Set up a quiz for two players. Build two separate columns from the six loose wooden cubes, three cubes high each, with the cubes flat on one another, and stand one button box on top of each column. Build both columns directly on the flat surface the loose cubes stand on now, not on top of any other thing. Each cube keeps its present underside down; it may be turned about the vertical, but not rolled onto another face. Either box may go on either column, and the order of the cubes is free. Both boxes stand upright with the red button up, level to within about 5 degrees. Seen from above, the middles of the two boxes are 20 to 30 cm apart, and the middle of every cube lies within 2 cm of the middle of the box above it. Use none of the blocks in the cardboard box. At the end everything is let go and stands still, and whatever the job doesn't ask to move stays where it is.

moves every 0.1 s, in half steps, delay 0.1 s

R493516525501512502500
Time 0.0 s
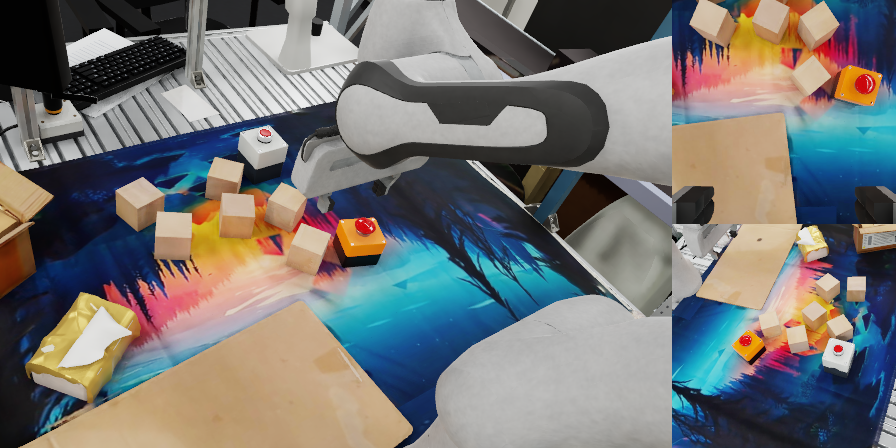C543 R539629394503600499584498555079e601540300

R486534549502522503500
R483546563503530505500
R478560575499534503500
R473568582496538500500
R470564581493536499500
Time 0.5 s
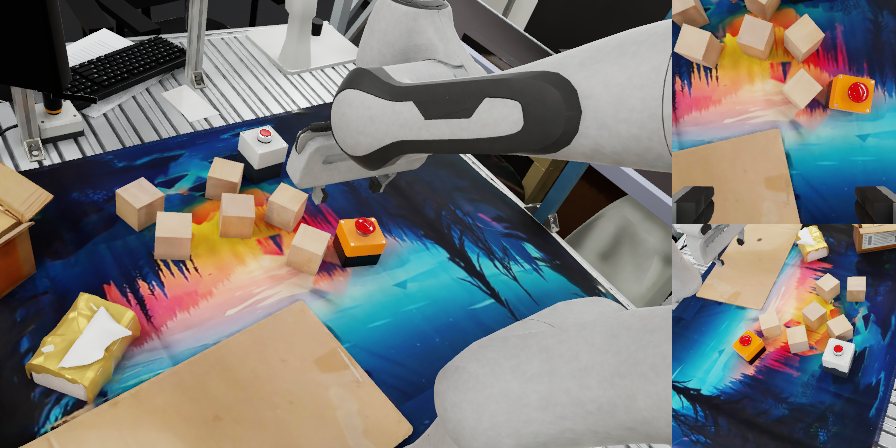C543 R538634402500600503591499542079e595537307

R468564585493538499500
R467566588494538501500
R468562582496536500500
R467564580496538500500
R466564581496538500500
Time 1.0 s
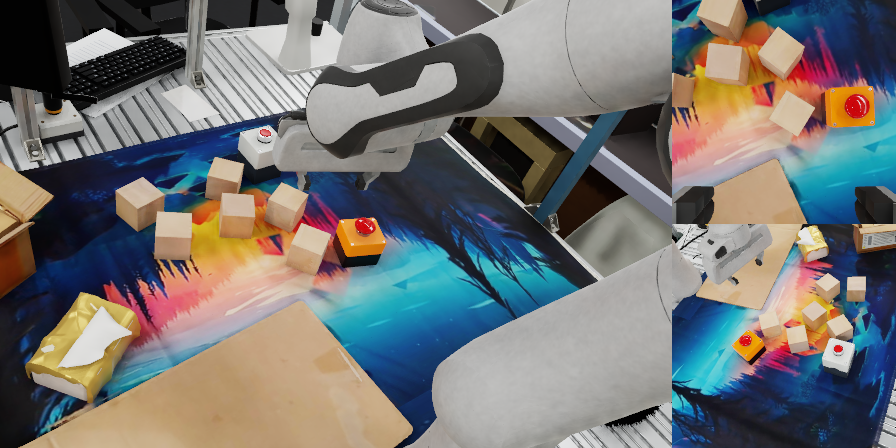C543 R534643415500600502597499524079e585534324

R466560579496536500500
R466562581497538499500
R467566583498538501500
R467564580498536501500
R468566582498536501500
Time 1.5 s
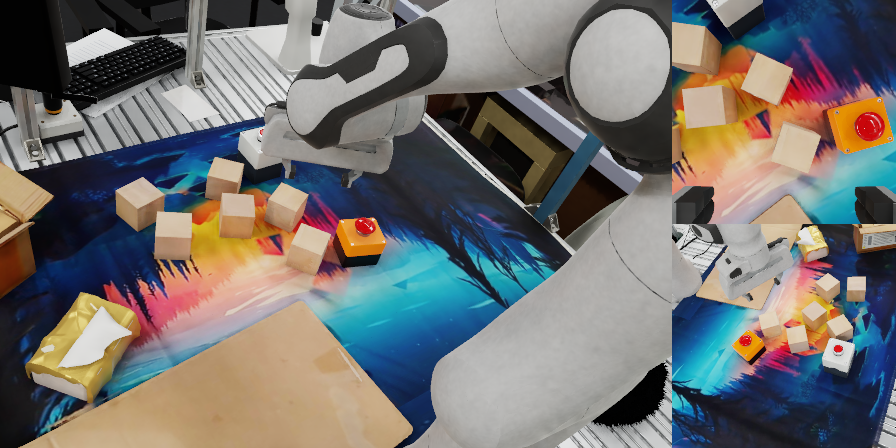C543 R530652429500600501600500502079e576536341

R469566584497538499500
R470564581497536499500
R473568582498538501500
R475570581500538500500
R476568576500536500500
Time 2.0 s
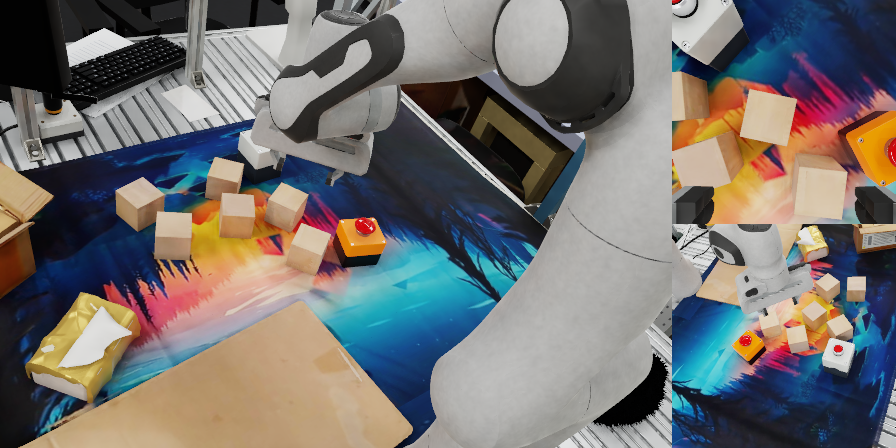C543 R526662442500600500598500480079e569541356

R481554556500526500500
R482552542500518500500
R486550528500514500500
R487546521500512500500
R489544518500512500500
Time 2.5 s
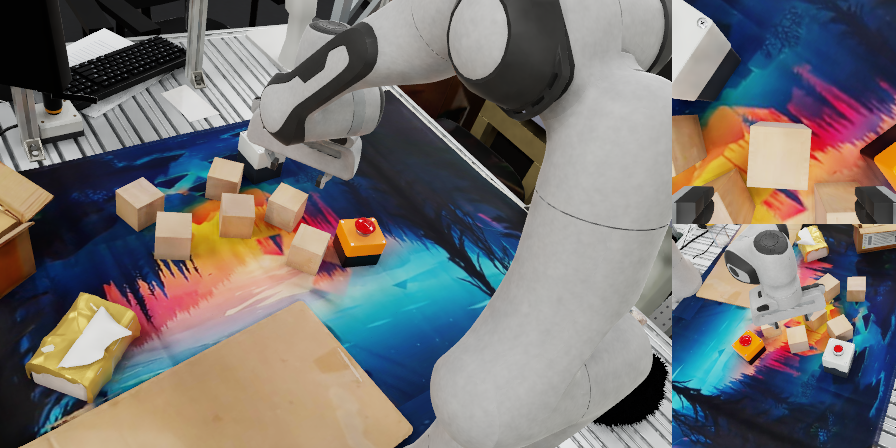C543 R524671450500600500595500468079e564547367

R490540515500510500500
R490536515500510500500
R489532513500508500500
R489530513501508502500
R488530511501508502500
